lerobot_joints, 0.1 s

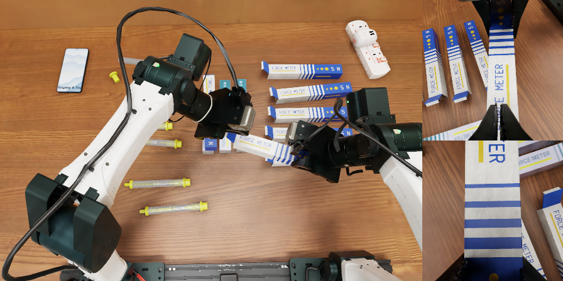R joints 2 75 59 -62 -27 -67, 247 -167 160, 16 47 -87, 94 -33 0, 32. L joints -26 107 94 -64 50 79, 295 -38 217, -21 -76 -62, -94 32 -8, 3. Camera 68 26 801, 34 0 -94, -3 -100 -1
{"right_j1.pos": 1.7, "right_j2.pos": 75.4, "right_j3.pos": 58.7, "right_j4.pos": -62.0, "right_j5.pos": -27.3, "right_j6.pos": -66.7, "right_grip.pos": 33, "left_j1.pos": -26.1, "left_j2.pos": 107.1, "left_j3.pos": 94.1, "left_j4.pos": -63.9, "left_j5.pos": 50.4, "left_j6.pos": 79.1, "left_grip.pos": 3}

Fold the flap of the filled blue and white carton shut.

{"right_j1.pos": 1.7, "right_j2.pos": 75.4, "right_j3.pos": 58.7, "right_j4.pos": -62.0, "right_j5.pos": -27.3, "right_j6.pos": -66.7, "right_grip.pos": 30, "left_j1.pos": -25.7, "left_j2.pos": 106.9, "left_j3.pos": 93.7, "left_j4.pos": -63.5, "left_j5.pos": 50.6, "left_j6.pos": 79.6, "left_grip.pos": 2}
